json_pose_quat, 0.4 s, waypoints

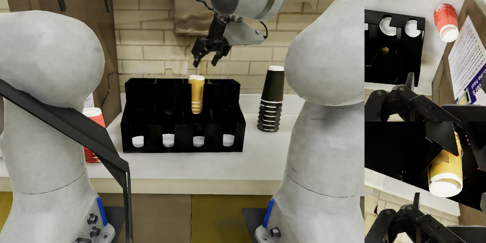R 462 -68 277, 45 32 -83, -58 81 0, 80. L 207 217 414, 41 7 -91, -17 99 0, 88. Camera -314 3 354, 94 1 -35, 1 -100 1
{"right": {"position": [0.462, -0.068, 0.277], "rotation": [0.277, -0.293, 0.911, 0.088], "gripper": 0.080}, "left": {"position": [0.207, 0.217, 0.414], "rotation": [0.214, -0.084, 0.973, 0.017], "gripper": 0.088}}

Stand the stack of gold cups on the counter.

{"right": {"position": [0.495, -0.041, 0.218], "rotation": [0.275, -0.316, 0.903, 0.096], "gripper": 0.075}, "left": {"gripper": 0.087}}
